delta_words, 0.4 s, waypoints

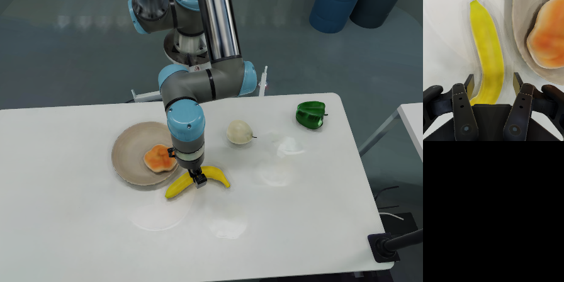R -42 813 338, 0 100 0, -46 0 89, 61. Camera 854, 1 88 48, 100 -1 0

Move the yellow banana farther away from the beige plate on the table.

R down 19 tipaway 0 close 40
